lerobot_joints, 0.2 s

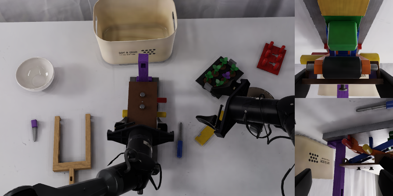R joints -13 98 -58 67 50 71, 386 -179 150, 42 66 -62, -86 52 -4, 84. L joints -60 110 -66 74 40 69, 359 -1 106, 77 -5 -64, 6 100 -1, 79. Camera -3 -4 968, 45 -1 -89, -3 -100 0
{"right_j1.pos": -12.5, "right_j2.pos": 98.3, "right_j3.pos": -57.7, "right_j4.pos": 66.9, "right_j5.pos": 49.6, "right_j6.pos": 71.0, "right_grip.pos": 85, "left_j1.pos": -59.7, "left_j2.pos": 109.8, "left_j3.pos": -65.9, "left_j4.pos": 74.3, "left_j5.pos": 39.6, "left_j6.pos": 69.4, "left_grip.pos": 79}

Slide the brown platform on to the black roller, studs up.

{"right_j1.pos": -12.5, "right_j2.pos": 98.3, "right_j3.pos": -57.7, "right_j4.pos": 66.9, "right_j5.pos": 49.6, "right_j6.pos": 71.0, "right_grip.pos": 85, "left_j1.pos": -60.4, "left_j2.pos": 109.3, "left_j3.pos": -64.7, "left_j4.pos": 74.9, "left_j5.pos": 40.0, "left_j6.pos": 68.6, "left_grip.pos": 74}
